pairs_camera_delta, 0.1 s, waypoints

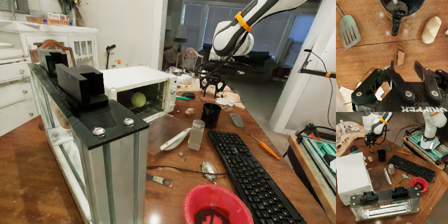R 221 -87 866, -11 88 46, -97 -19 14, 46. Camera 384, 11 -89 -45

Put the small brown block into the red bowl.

position x=-2 y=+9 z=+12 rotation rx=-0.6 ry=-0.2 rz=-0.3 grip=+1
